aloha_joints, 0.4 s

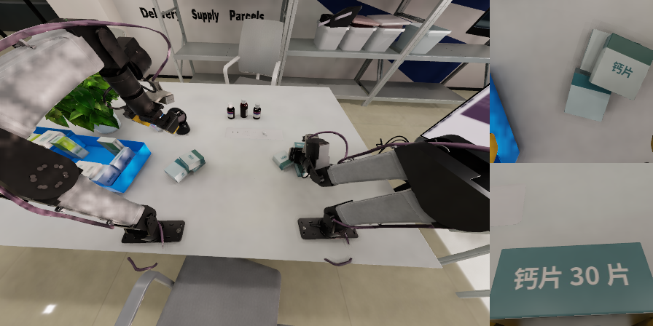R joints 15 80 14 34 20 12, 326 -283 51, 86 -12 -50, -14 -99 -1, 64. L joints -7 90 97 -87 -2 13, 292 280 232, 17 1 -99, -34 -94 -7, 94. Camera -89 -3 547, 58 -2 -82, -2 -100 1
[-0.126, 1.565, 1.688, -1.527, -0.032, 0.228, 1.00, 0.254, 1.393, 0.241, 0.593, 0.342, 0.209, 0.67]

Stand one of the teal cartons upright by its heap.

[-0.398, 2.002, 1.820, -1.635, -0.111, 0.320, 1.00, 0.215, 1.226, 0.462, -0.047, 0.175, 0.417, 0.60]
